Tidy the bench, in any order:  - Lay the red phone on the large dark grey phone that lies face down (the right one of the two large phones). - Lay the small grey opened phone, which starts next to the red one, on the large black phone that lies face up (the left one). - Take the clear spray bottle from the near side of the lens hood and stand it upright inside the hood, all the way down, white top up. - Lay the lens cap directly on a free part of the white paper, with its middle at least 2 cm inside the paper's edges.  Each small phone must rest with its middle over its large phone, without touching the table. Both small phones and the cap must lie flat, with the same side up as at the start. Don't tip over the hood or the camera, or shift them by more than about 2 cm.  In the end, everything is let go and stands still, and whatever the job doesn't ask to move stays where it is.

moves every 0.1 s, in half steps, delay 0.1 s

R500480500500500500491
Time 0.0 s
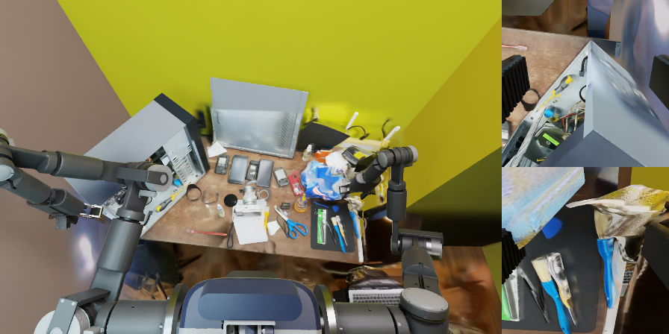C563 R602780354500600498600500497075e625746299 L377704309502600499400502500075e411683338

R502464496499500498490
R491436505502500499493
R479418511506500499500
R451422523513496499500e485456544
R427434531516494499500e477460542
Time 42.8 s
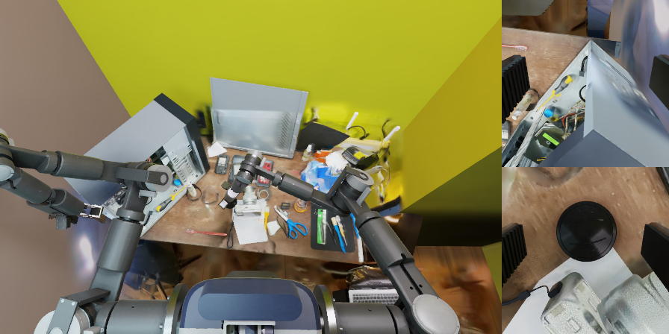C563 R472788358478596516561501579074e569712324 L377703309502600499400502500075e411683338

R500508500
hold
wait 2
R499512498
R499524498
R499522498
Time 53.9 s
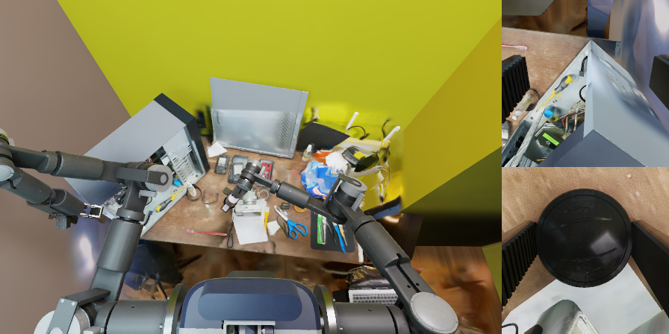C563 R472803358479596516560500580060e567720321 L377704309502600499400502500075e411683338

R500500500500500500495
R500500500500500500508
hold
hold
hold
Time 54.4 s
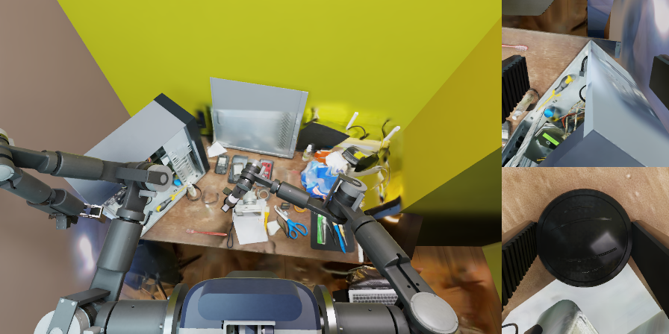C563 R472803358479596516560500580060e567720321 L377704309502600499400502500075e411683338

R500500500
R500496500
R499494498
R495494496
R496496498
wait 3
R489490493
R477480486
R466468479
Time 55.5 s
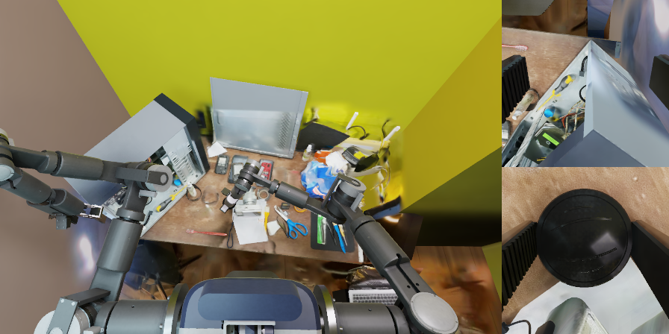C563 R470801356479597515560500580060e566719320 L377704309502600499400502500075e411683338

R458462474
R464468480
R474478485
R488490491
R496496498
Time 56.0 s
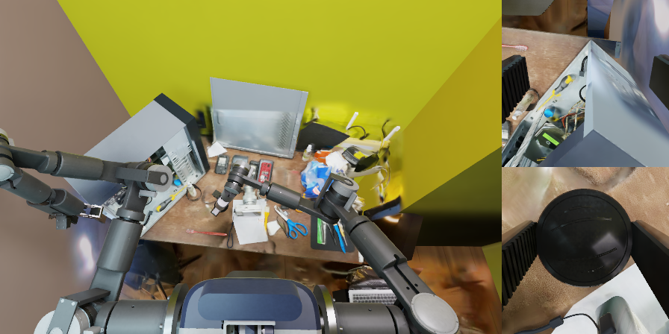C563 R462794351479597515560501580060e559716320 L377704309502600499400502500075e411683338

hold
hold
R499500487e502504499
R501502452500506500500e508512498
R506504414500510500500e511520495
R512506397500508500500e515524493
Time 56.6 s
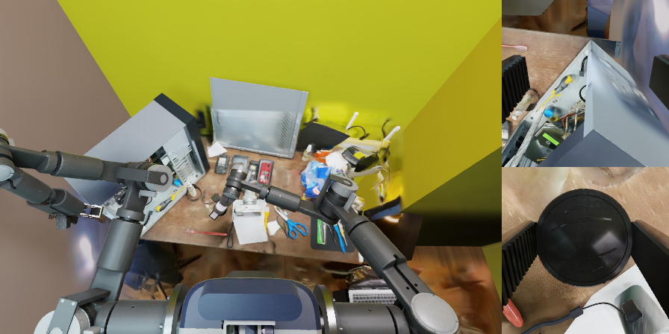C563 R462793344479596516563501577060e560717319 L377704309502600499400502500075e411683338

R515504402500506500500e512522493
R513504433e509516495
R504504472e503508498
R501502494
hold
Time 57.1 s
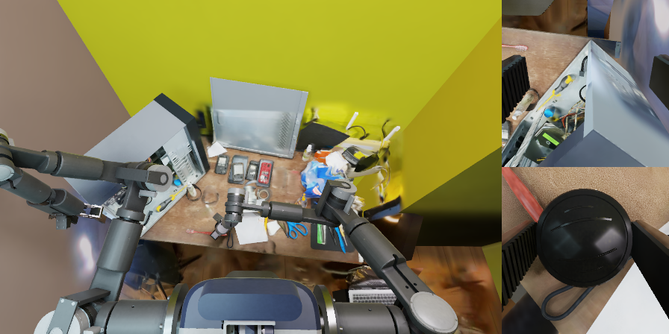C563 R464794327480596517566501575060e563721318 L377704309502600499400502500075e411683338

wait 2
R517502501500502500500e515504502
R556508503500506500500e552510512
R600514499500508500500e594514520
R628516494502510499500e616514518
R623514490502508499500e612510511
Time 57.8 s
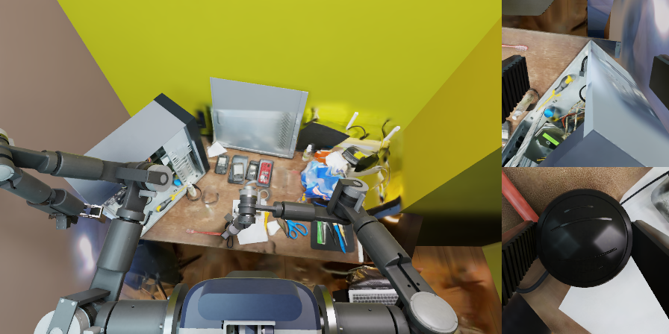C563 R478795327480596518570501572060e573722321 L377704309502600499400502500075e411683338

R586510492e580506505
R537504496e533502501
R510502501
hold
hold
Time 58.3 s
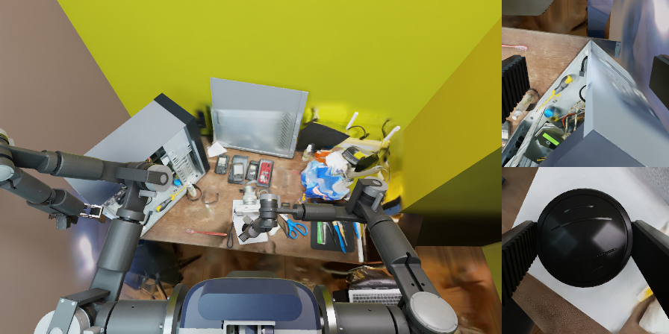C563 R493797326481596519572500570060e588724322 L377704309502600499400502500075e411683338

hold
R500512500
R500524500
R501518497
R501514497
R500516500
R500510500498502501515
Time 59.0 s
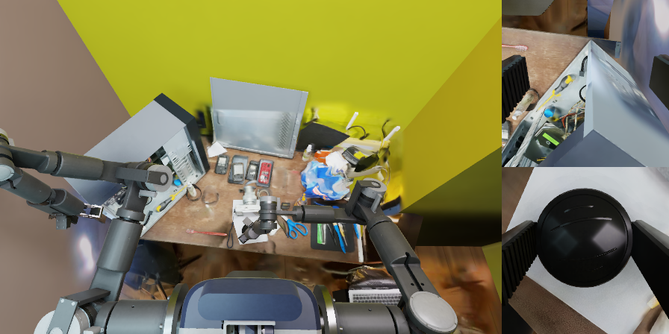C563 R492801325481596519572500570060e588726321 L377704309502600499400502500075e411683338

R502504499497502499515
R501502502500500500511
hold
hold
hold
